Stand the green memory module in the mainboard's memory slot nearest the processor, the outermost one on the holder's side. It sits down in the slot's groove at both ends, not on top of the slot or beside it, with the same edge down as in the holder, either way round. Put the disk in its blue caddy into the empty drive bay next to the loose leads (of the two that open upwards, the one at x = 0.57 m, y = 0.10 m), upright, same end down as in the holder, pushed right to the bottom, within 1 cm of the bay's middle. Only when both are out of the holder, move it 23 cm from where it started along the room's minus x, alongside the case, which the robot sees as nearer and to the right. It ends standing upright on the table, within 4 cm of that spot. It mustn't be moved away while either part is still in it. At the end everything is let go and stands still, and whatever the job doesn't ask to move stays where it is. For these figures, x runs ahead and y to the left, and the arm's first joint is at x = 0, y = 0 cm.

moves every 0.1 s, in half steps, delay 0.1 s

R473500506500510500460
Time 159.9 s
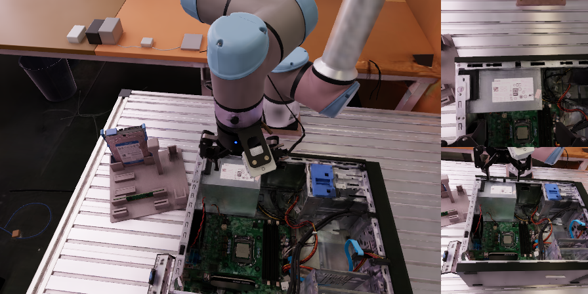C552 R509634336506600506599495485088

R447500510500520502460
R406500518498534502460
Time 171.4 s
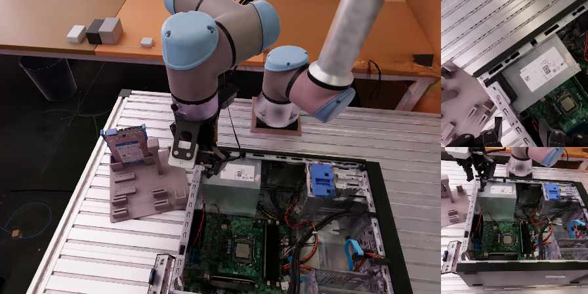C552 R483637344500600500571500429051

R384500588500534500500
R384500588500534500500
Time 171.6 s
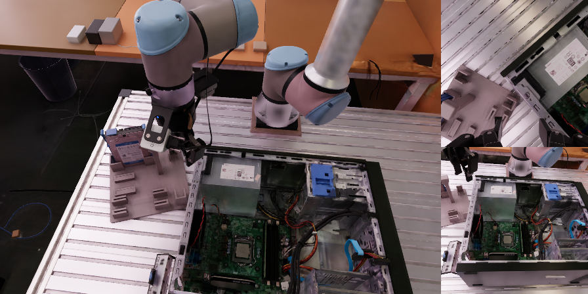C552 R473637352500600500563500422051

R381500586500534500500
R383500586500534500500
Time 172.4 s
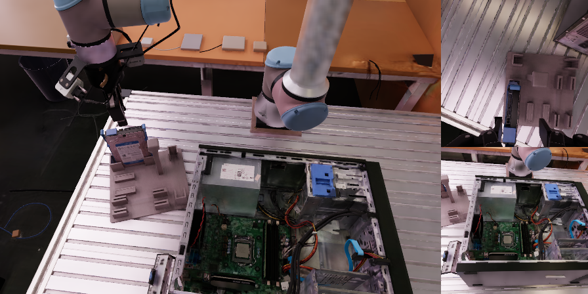C552 R436639379500600500528500404051

R489516510500506500500
hold
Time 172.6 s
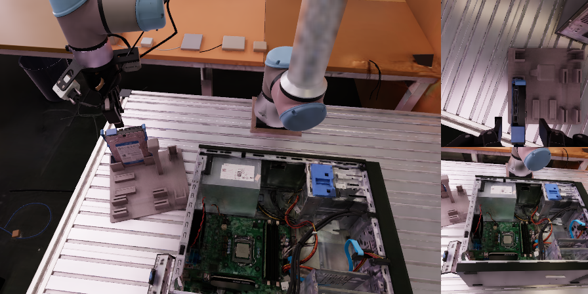C552 R434642381500600500523500403051

hold
hold
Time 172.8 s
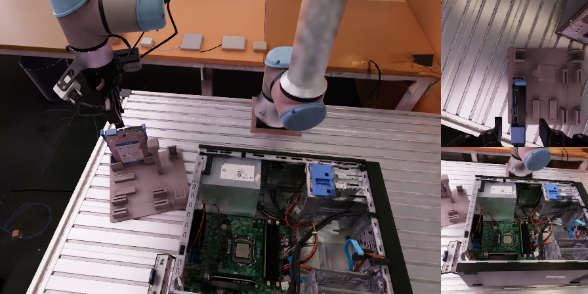C552 R434642381500600500524500403051

hold
R500524500
R500548498
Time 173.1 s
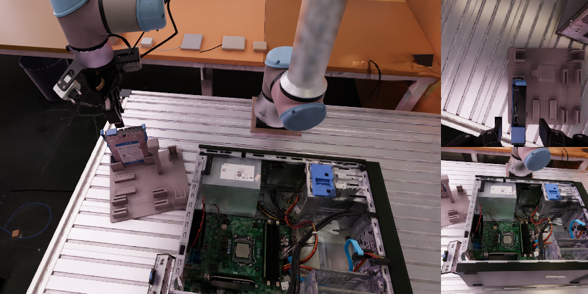C552 R434642381500600500524500403051

R502566498
R502562500
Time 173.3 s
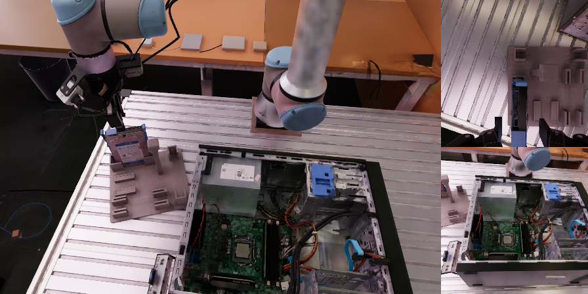C552 R434648381500600500524500403051

R502552500
R500542500
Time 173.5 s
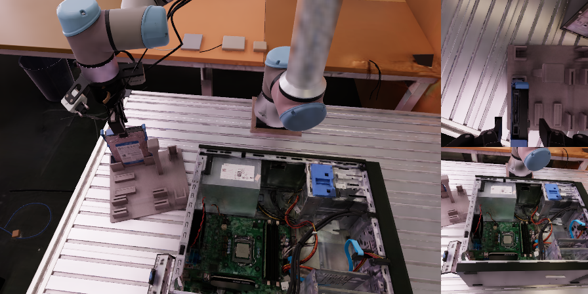C552 R434652381500600500524500403051

R500522500500502500460
R500510500500502500460
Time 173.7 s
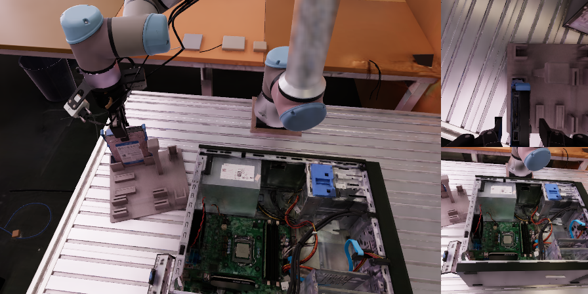C552 R434656381500600500524500403049

R500500500500502500460
R500500500500500500468
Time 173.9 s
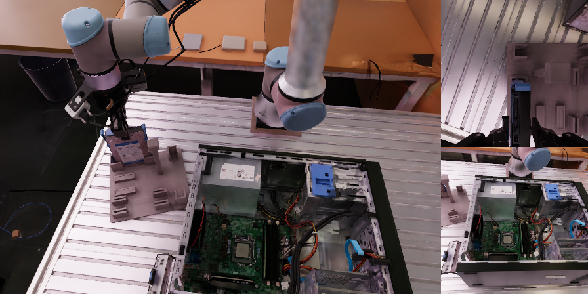C552 R434656381500600500523500403027

R500500500500500500473
R500500500500500500473
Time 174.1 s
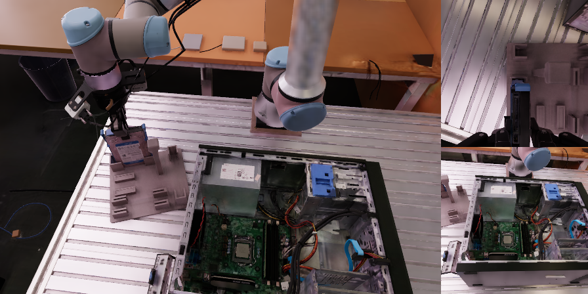C552 R434656381500600500523500403027

R500482500500500500473
R500464500
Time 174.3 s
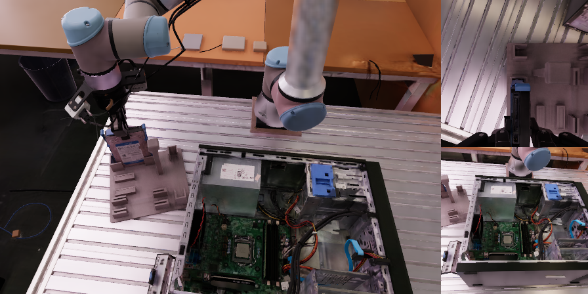C552 R434656381500600500523500403027

R500436498
R498422498
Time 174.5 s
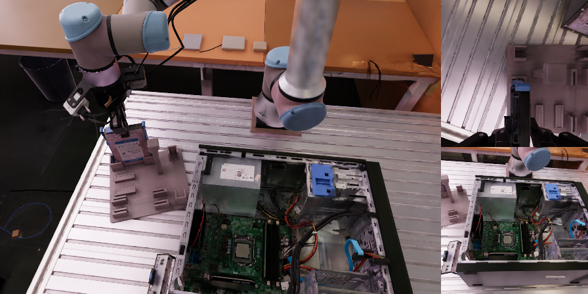C552 R434653381500600500523500403027

R498398498
R498384500498504502490
